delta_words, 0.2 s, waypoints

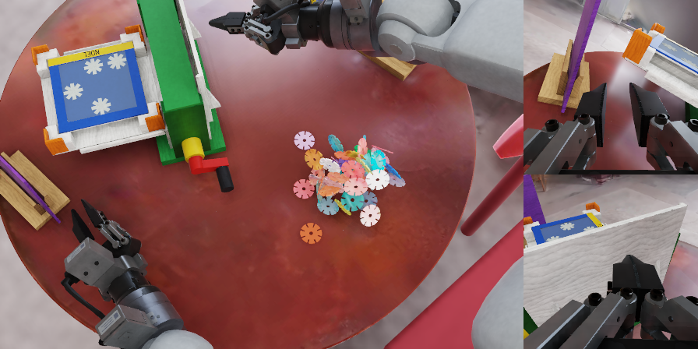R -69 767 584, -91 34 24, 26 0 97, 0. L -265 876 332, -56 18 81, 72 -39 58, 22. Camera 971, 0 91 41, 100 0 0

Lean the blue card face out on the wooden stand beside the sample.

L right 12 down 1 away 13 tipaway 10 cw 3 tipright 11 close 1
